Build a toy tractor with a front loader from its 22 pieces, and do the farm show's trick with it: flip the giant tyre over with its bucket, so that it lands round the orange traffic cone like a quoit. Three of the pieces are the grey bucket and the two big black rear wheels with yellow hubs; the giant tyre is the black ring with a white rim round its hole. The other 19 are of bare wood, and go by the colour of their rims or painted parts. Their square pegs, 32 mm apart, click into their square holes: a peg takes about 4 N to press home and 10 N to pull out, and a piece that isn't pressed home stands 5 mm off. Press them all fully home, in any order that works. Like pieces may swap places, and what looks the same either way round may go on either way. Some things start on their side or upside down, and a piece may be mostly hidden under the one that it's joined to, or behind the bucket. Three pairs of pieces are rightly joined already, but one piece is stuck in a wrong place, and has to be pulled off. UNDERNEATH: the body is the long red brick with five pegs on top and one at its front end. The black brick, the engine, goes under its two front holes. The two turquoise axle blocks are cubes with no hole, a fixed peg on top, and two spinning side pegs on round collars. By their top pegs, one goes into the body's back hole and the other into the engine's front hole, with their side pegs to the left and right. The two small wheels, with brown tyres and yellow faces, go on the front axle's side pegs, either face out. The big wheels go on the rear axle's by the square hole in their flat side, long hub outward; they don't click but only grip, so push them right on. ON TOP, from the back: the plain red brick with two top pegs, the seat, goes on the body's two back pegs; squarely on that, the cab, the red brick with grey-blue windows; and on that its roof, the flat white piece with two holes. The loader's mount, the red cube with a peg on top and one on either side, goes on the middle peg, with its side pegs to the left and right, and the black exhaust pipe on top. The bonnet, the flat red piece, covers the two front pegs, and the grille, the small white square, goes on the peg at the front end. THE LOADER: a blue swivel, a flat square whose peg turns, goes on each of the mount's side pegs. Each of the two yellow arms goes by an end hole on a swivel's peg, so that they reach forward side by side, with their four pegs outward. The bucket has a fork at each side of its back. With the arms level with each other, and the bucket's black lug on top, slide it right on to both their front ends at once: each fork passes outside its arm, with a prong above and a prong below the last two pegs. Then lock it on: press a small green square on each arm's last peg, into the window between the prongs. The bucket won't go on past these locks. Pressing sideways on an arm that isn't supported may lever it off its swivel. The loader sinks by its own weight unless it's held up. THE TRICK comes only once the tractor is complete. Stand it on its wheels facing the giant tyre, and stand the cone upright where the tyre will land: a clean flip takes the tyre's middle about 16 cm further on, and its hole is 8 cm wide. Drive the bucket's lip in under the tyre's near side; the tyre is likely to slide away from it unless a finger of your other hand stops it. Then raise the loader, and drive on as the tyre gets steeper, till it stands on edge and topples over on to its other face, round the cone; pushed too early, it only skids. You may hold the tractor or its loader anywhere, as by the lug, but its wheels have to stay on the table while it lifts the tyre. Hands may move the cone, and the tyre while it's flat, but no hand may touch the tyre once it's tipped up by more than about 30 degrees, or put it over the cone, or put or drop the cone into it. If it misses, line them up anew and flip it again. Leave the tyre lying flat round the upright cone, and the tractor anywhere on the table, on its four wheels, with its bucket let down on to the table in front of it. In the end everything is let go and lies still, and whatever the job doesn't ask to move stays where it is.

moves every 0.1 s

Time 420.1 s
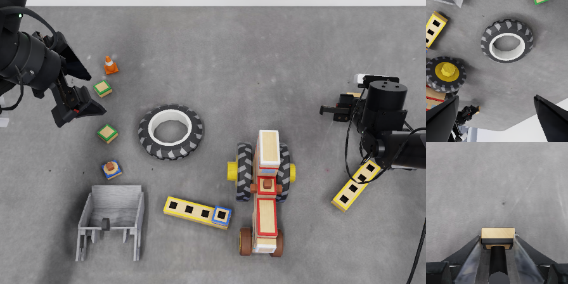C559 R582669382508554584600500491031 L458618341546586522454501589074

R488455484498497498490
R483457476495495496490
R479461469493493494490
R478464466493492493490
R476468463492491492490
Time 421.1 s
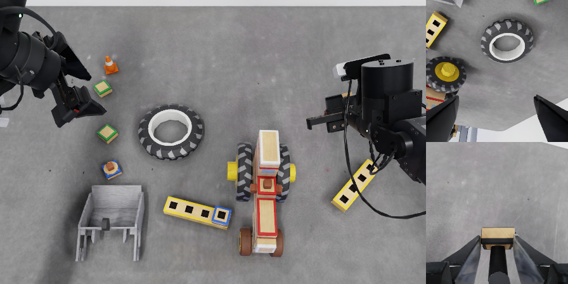C559 R561636354501567575597481516031 L458618341546586522454501589074

R481482471497492491490
R482484471497492491490
R482485472497492491490
R482485471497492491490
R482486471497492491490
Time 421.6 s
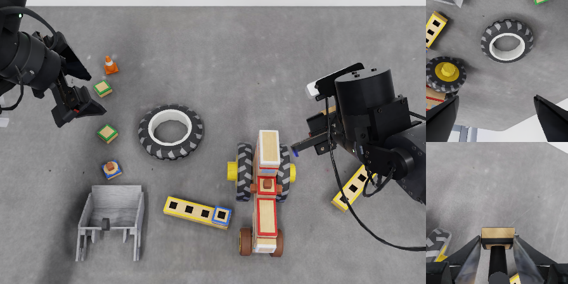C559 R551629340500571571590469531031 L458618341546586522454501589074

R482487470498492490490
R481489470498492489490
R483490472499492490490
R483492472499492490490
R481492471500491490490
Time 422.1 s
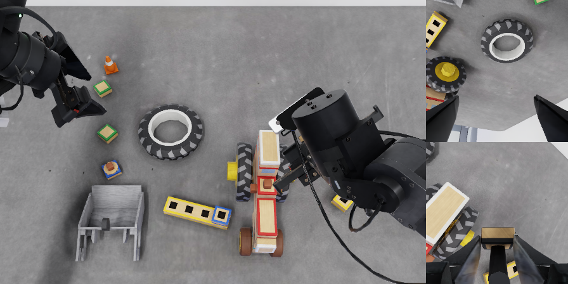C559 R540626326501573569577456546031 L458618341546586522454501589074

R485493476500493491490
R485497477500492491490
R482500474501491489490
R486500480501493492490
R496497492501481480490
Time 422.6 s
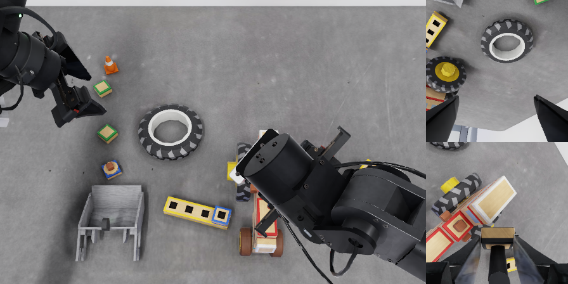C559 R531626316502573568562446557031 L458618341546586522454501589074

R502495500501467467490
R502497500501457458490
R501497500500454455490
R500497500500454455490
R500497500500454455490
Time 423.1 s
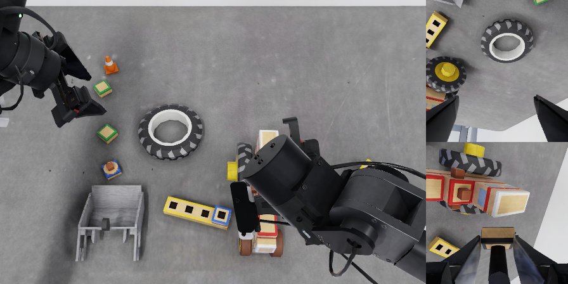C559 R532626316503573569471435570031 L458618341546586522454501589074

R501497499500453455490
R501497499500453454490
R500497499500453455490
R500498499500453455490
R493504492500465467490
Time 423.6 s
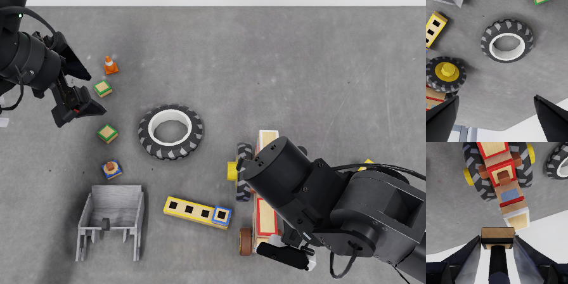C559 R532626316503572569404482522031 L458618341546586522454501589074

R486509485501478479490
R489507488501489489490
R494510495501495494490
R496513499501497496490
R495514500501496496490
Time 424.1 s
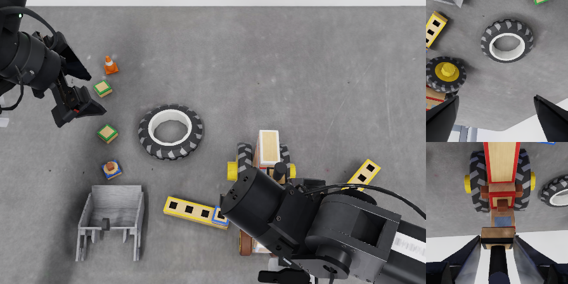C559 R527632312503571570400498506031 L458618341546586522454501589074

R495510500501497497490
R496507500501497498490
R498505501
R500505503
R500505503
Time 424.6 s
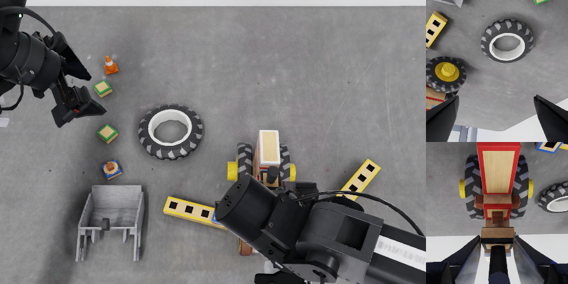C559 R526636313502570571400500503031 L458618341546586522454501589074

R500506503
R500505503
R500503502
hold
hold
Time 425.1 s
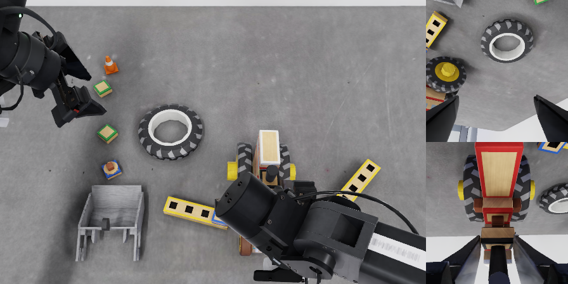C559 R526638314502570571400500503031 L458618341546586522454501589074

hold
hold
R501502500
R501503501499501500490
R500501502
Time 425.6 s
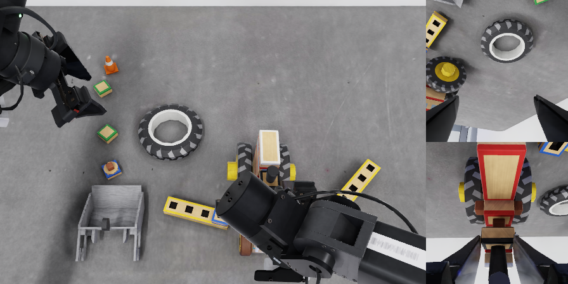C559 R526639315503571571400501503031 L458618341546586522454501589074

R499500504
R499500503
R499502501
R499503500
R500504500
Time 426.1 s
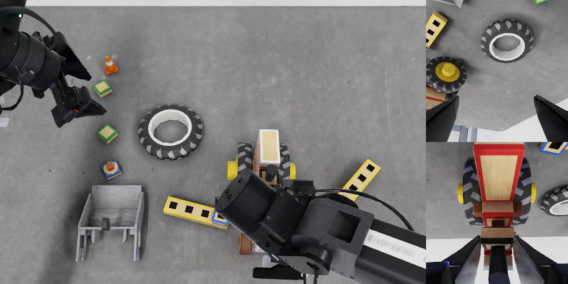C559 R526639315503571571400500504031 L458618341546586522454501589074

R500503500
hold
hold
hold
R501505498499499499490
R502510497497499499490
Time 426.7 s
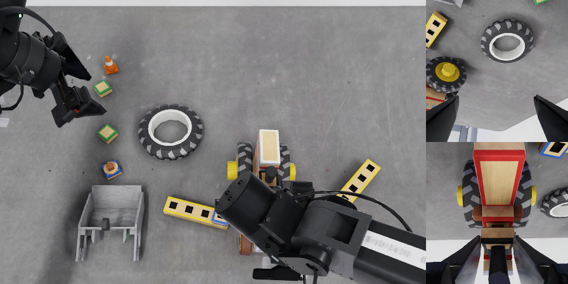C559 R526641315502571571400500503031 L458618341546586522454501589074

R502512495496499498490
R502515493494499498490
R502515493494498498490
R502513493495498498490
R502511494495499498490
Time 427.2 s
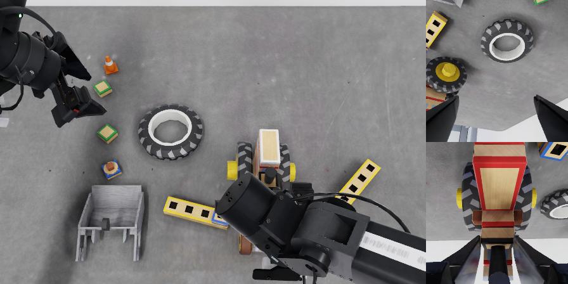C559 R526642316502571571400500503031 L458618341546586522454501589074

R501507496497499499490
R500503498498500500490
R500501499499500501490
R500499500500500501490
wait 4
R500500499500500500522
R500500499500500500522
R500500500500501500518
hold
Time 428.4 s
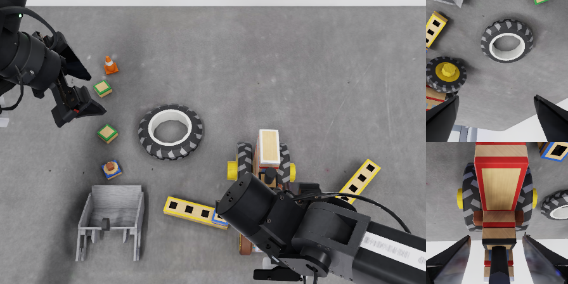C559 R526642315502571570400500503051 L458618341546586522454501589074

hold
hold
hold
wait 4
R500496495 L506506495499505504483
R500491490 L511512490497511508483
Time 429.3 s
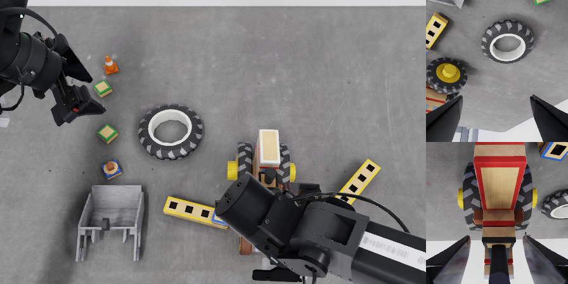C559 R526641314503571570400500504052 L459619341545587521457501590062

R500486486 L517521485496514511491
R501483484 L520525482496514512500
R502487487 L513519487498509509500
R502480488 L513520488499509508500
R502471488 L515523487499510509500
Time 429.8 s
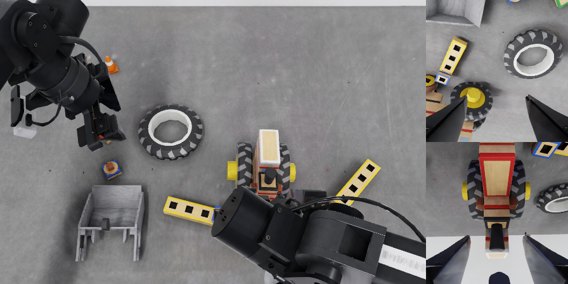C559 R525632308502571571400500503052 L468629333534594508475501597058

R502471489 L515520487499510508500
R504486493 L516521487500510508500
R503497497 L517525486500511509500
L515523488500510508500
L516524488500510508500
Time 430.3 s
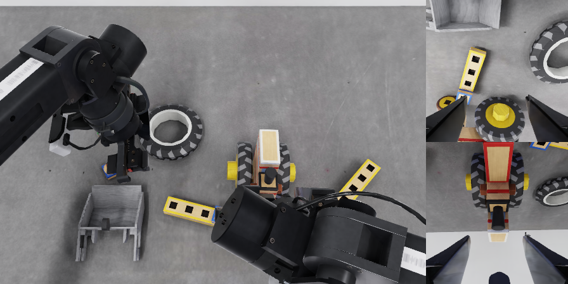C559 R526627306503571571400500504052 L477640325523597501494500600058

L516527488501510509500
L514525489501509509500
L514526490501510508500
L515529489501511509500
L512527490501510509500
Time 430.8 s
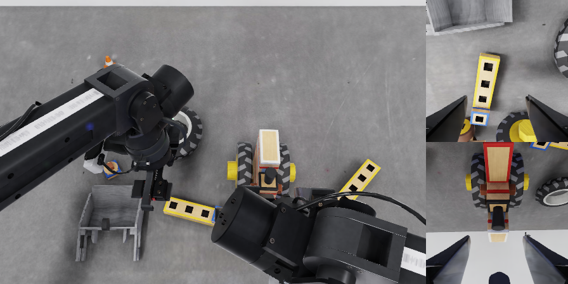C559 R526627306503571571400500504052 L484652319511599499511500599058

L509524493501509507500
L506521496501508506500
L504519497501506505500
L503515498501505505500
L502513498501504504500
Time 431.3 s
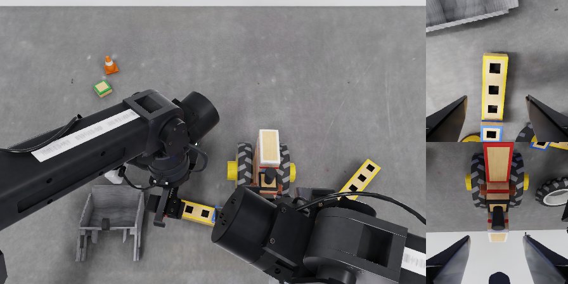C559 R526627306503571571400500504052 L488661316504600499522500598058

L500509499501503503500
L499507500500502502500
L498508500500501502500
L498510500500502503500
L499510500501502503500
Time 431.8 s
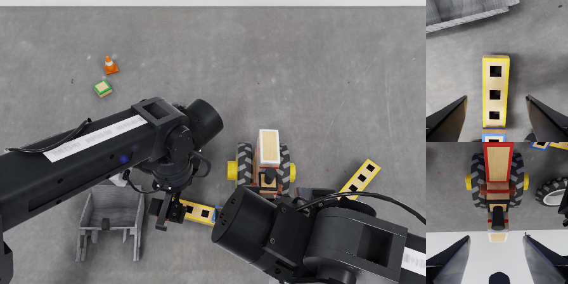C559 R526627306503571571400500504052 L488664316502600499524500597058

L499510500501502503500
L498507500
L498504500
L498502500
L498502500
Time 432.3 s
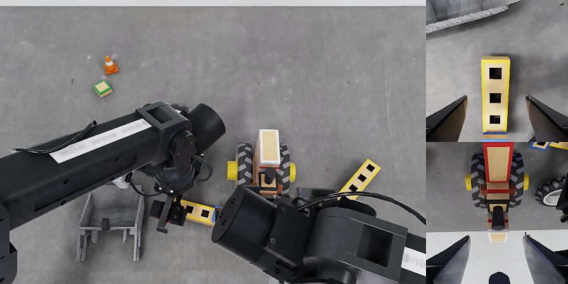C559 R526627306503571571400500504052 L488666315501600500525500597058

L498502500
L498502500
L498501500
hold
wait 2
L499507500
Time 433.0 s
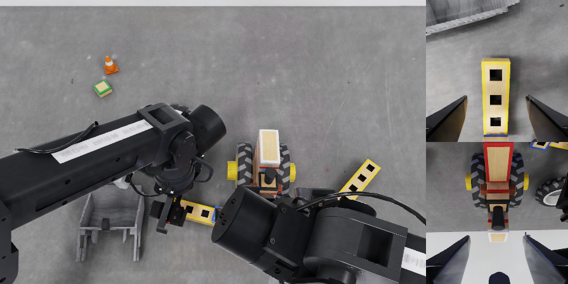C559 R526627306503571571400500504052 L488667315499600500526500597058

L500512499
L501510500
L501508501
L501508501
L501508501
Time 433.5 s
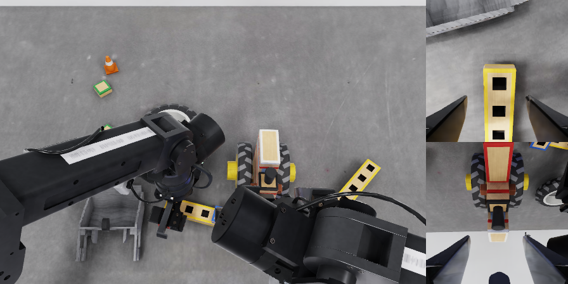C559 R526627306503571571400500504052 L488671315499600499526501597058

L502507502
L502507502
L501507501
L501506501
L501503501500500499460
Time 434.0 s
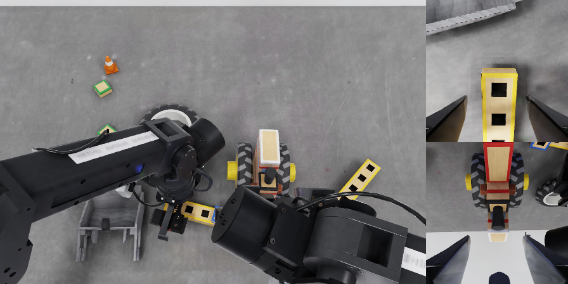C559 R526627306503571571400500504052 L488675315499600500526501597050

L501500501500500499460
L501499501500500499460
L501499500500500499469
L501500500500500500469
L501500500500500499469
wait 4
R500500501496503507500 L500492500
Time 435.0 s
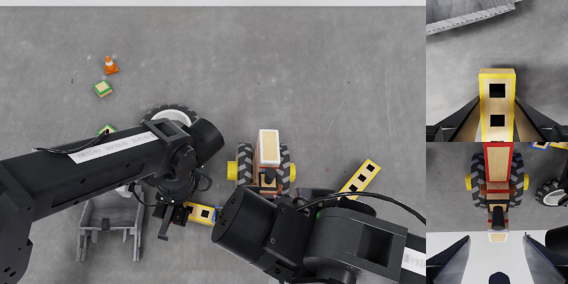C559 R526627306502571570400499504052 L488675315500600499526501597031

R499499502492506513500 L500484500
R497497504490508516500 L498471501499498497490
R495497504490508516500 L497463502498497495490
R496499503493505512500 L497470501498497496490
R496499503492505512500 L497471502497495492490
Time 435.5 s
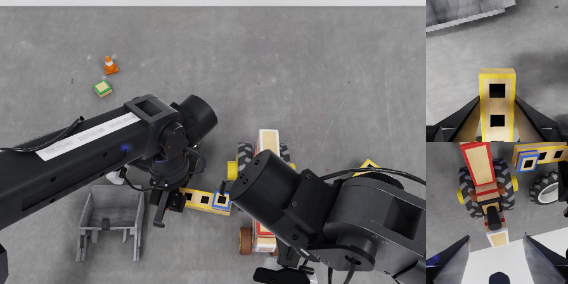C559 R525625308494579562403481516052 L488663317505600499523499597031

R496497505491507514500 L496468504495493487490
R496497504493505511500 L497474505497495489490
R495498505492505511500 L498475504497495488490
R494497507490507514500 L497472505496494486490
R494495508489508517500 L498466509496493482490
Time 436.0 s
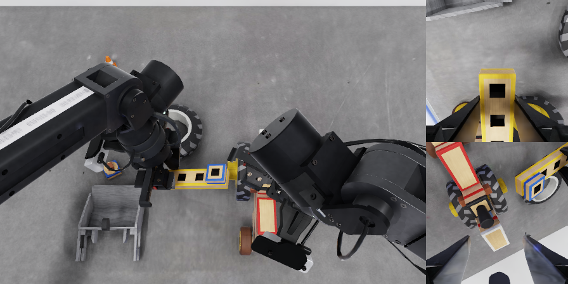C559 R524623311483584552412463531052 L486649320528596495511502599031

R493495508489508518500 L497467510497493481490
R492494508488508518500 L498470508497494480490
R491493509488508518500 L498470509498494480490
R491493509488507518500 L499471511499495480490
R491494509488507518500 L499471512500495479490
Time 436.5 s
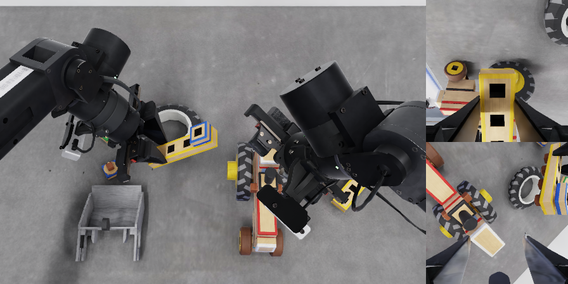C559 R522620316466585540430449550052 L484636326556583496500505600031

R490493509488507518500 L499472513501496479490
R490492510487507518500 L499473512501496478490
R490491510487507518500 L499476512502497478490
R490491510487506518500 L499476512503497478490
R489491510486506518500 L499477513504497478490
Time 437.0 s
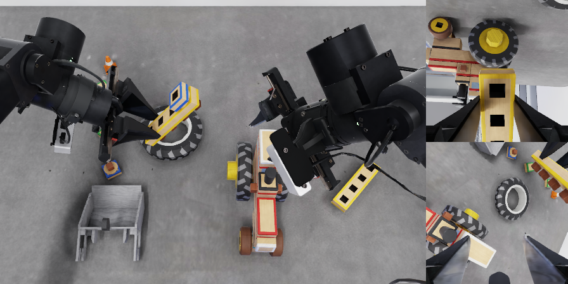C559 R519616320450581530450444566052 L482627331578563502494504600031

R489491511486506518500 L499478512504498478490
R489491511486505518500 L500482511505499479490
R488490511486505518500 L500485510506500479490
R488489511486504518500 L501489506505500486490
R488489511486504518500 L501490503504501493490
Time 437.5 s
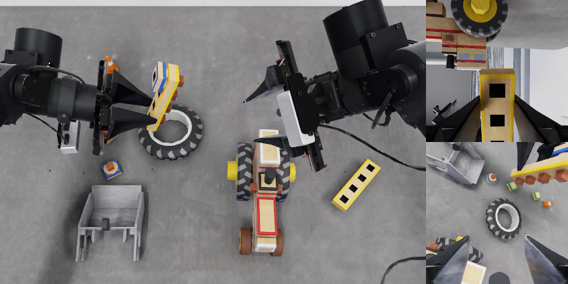C559 R515612327430569519474451583052 L481623336592537508491501600031

R488489511485503518500 L502491500502501497490
R488489512485503518500 L501493500
R487489512484502518500 L501494500
R487488512484501518500 L501494500
R486489511484500518500 L501495500
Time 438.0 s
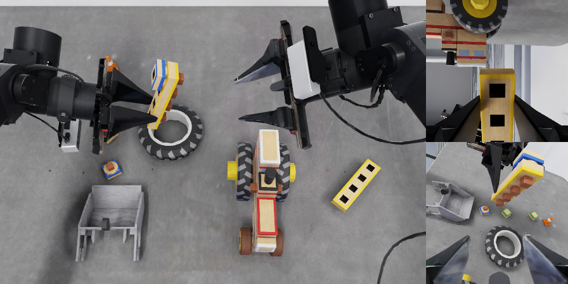C559 R511608332416553509489466593052 L482622336593536508491501600031

R486489511484500517500 L500497500
R485489512484499517500
R484489511484498517500
R483491509486497515500
R484493506488496512500
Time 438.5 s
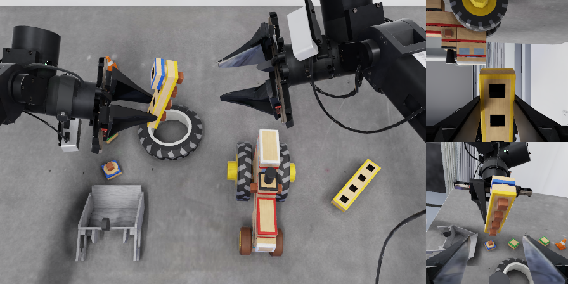C559 R503603338405530498494488599052 L482621336593535508492500600031

R487496505490497510500
R491498503493497507500
R493499502496498504500
R492501500497498503500
R491501500497498503500
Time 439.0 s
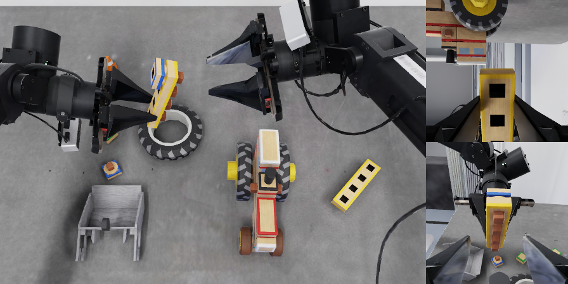C559 R499602339403521493492497600052 L482621336593535508492500600031

R491502501497498503500
R492502501497499503500
R495502501498499502500
R497501501
hold
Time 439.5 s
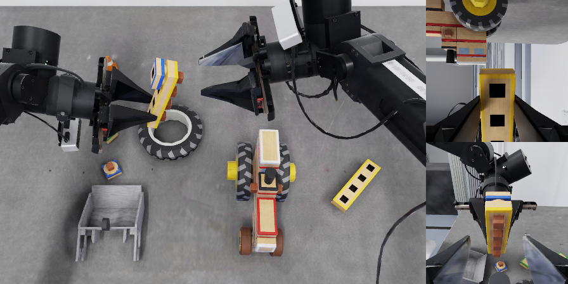C559 R497603339402519492492500600052 L482621336593535508492500600031

hold
hold
R490503500
R484504499499499501500
R483505500
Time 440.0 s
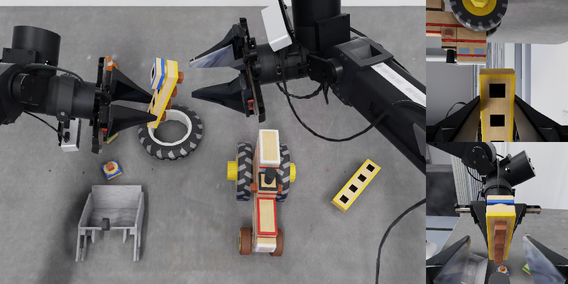C559 R493603338402518490489500599052 L482621336593535508492500600031

R487505502
R489504502
R490503501
R491504501
R492504502
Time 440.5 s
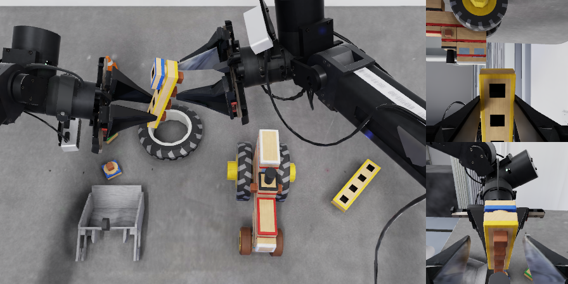C559 R488604337402518490490500599052 L482621336593535508492500600031

R493504502
R493503502
R495502502
R497502502500501500460
R499501502500501500460
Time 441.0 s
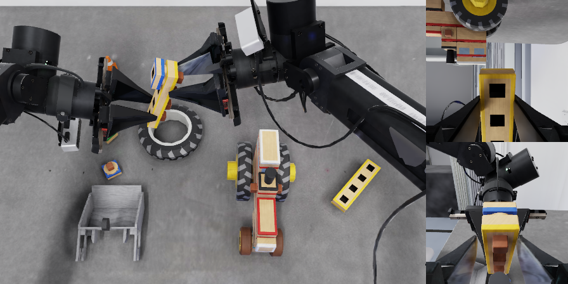C559 R486605338402518490490500599035 L482621336593535508492500600031

R499501502500501500463
R499502501500500500470
R500502501500500500470
R500502501500500500470
hold
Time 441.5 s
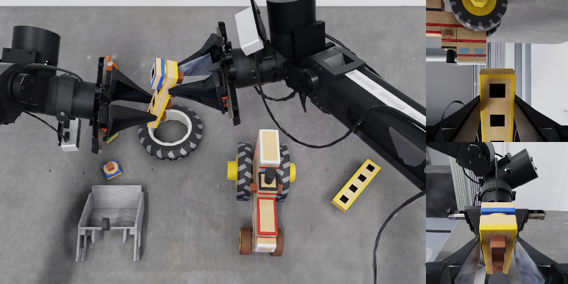C559 R486605338402517490490500600031 L482621336593535508492500600031

hold
hold
hold
L501500500500500500521
L501499500500500500521
L500500500500500500517
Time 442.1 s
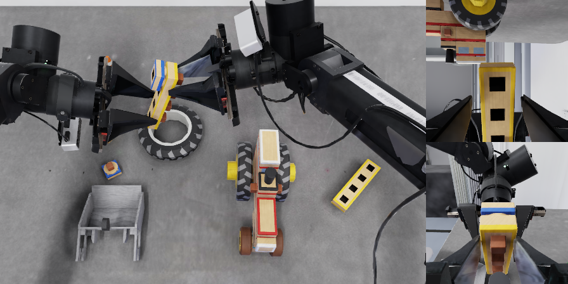C559 R486606338402518490490501600031 L482621337593535508491500600049

R500498499
R500497499
R500497499
R500497499
R500498499
R500498499
R500498499
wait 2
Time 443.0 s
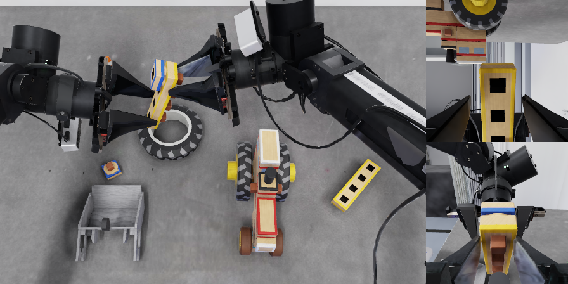C559 R486606338402518490490501600031 L482621337593535508492500600051

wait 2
L493497499
L486494498
R508501507500503500490 L486493496500501504506
R516501513500506500490 L490494494500503509506
R525501520500509500490 L497497492500504513500
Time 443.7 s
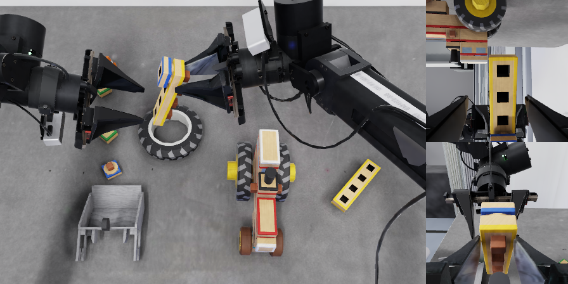C559 R489606340402517494494500600031 L477617336591541507493499600056

R530500524500509500490 L501500490500504515500
R526501521500508500490 L503501491499503514500
R526501520499507500490 L507501490500503514500
R527500521499507500490 L510502490501503515500
R527500519499506500490 L510502491501503514500
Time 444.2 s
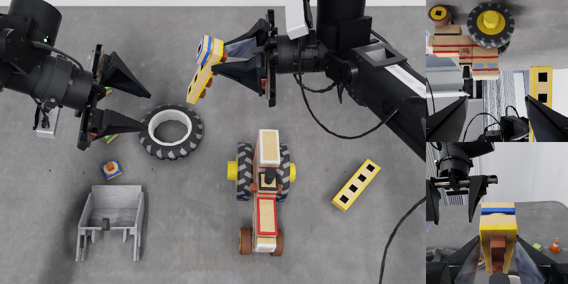C559 R502606350402517506507501600031 L479616332581558503499496600056

R528500520500506500490 L511501491502503514500
R529501521500506500490 L514501491502502515500
R526502520500506500490 L513502492502502514500
R527504521499507499490 L515503492502502514500
R529503523499509499490 L518504490503503516500
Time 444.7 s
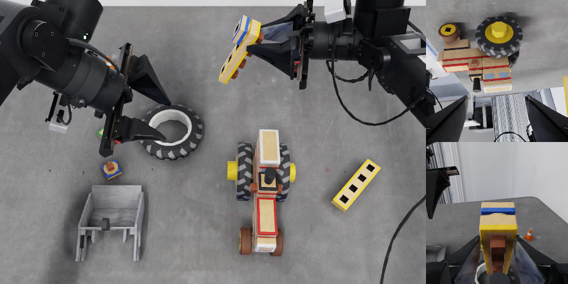C559 R517605360403517519519500598031 L487616326566575502508491599056

R522503518499507500490 L513503493503502513500
R511503510499504500490 L516503492504502514500
R502502504 L520504491506503517500
R500503502 L524504489508504519500
R500503502 L524505489509504519500
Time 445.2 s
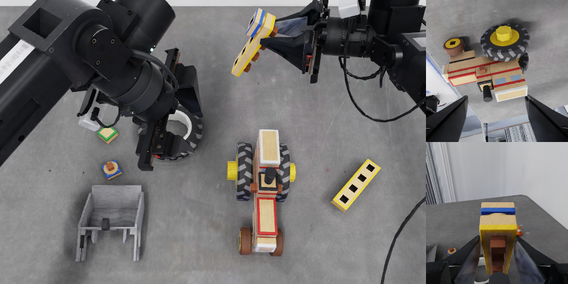C559 R521605363404517524524500597031 L499616321547588505520483597056

R500503502 L523506491510504519500
R500503502 L523506492510504518500
R500502502 L526505495512504516500
L529503498515504514500
L532502502517503510500
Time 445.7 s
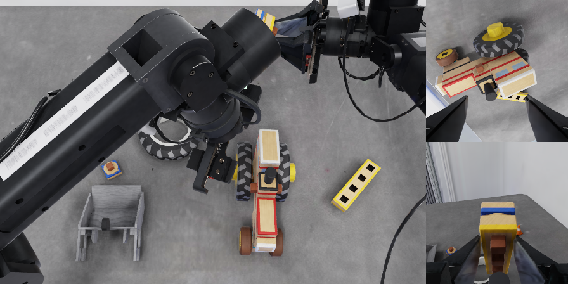C559 R521606364404517524524501597031 L514617317527594520535471589056

L533502505517503508500
L525501506513501505500
L524503505514501506500
L527503504516502507500
L520504503513502506500
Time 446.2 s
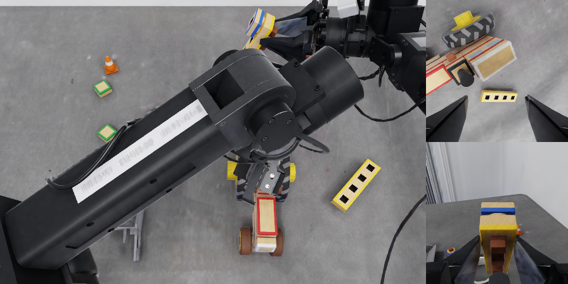C559 R521606364404517524524501597031 L527618318522590539542456579056

L510512499510503510500
L504514501511503513500
L502513502509501511500
L496511501505501510500
L491509500503501509500
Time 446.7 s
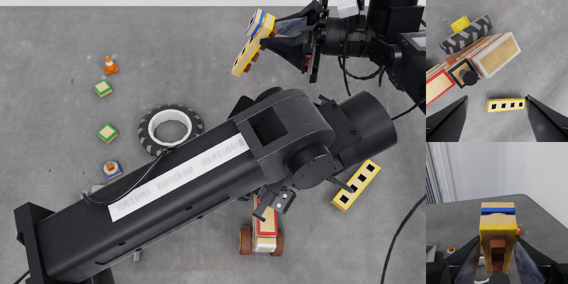C559 R521606364404517524524501597031 L530623315512587548552453572056

L489510501502501510500
L490507500502501508500
L491505500503501507500
L492505500503501507500
L495501501503500505500
